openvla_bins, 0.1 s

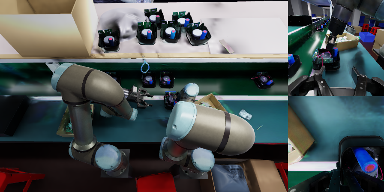R 256 24 1115, 3 18 98, -100 0 3, 4. L 50 32 1039, 92 23 32, -4 86 -51, 65. Camera 1038, -2 -50 -86

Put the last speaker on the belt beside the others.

132 126 130 128 128 128 0 128 128 128 128 128 128 187
